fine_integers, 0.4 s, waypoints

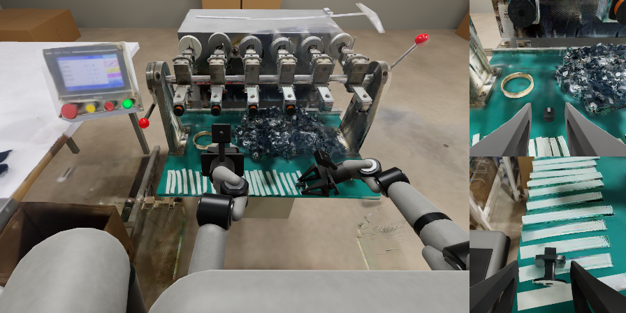R 510 -157 13, -2 85 -53, 100 2 -1, 45. L 525 87 166, 98 0 -22, 0 -100 0, 30. Base. Camera 63 58 600, 70 0 -71, 0 -100 0
51001,-15727,1344,-15937,-16178,-8702,4524,52513,8732,16638,24529,-37,19601,3046,0,0,0

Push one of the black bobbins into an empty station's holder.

51304,-15852,1679,-15972,-16170,-8812,2976,52513,8732,16636,24542,-48,19587,2961,2,-12,2
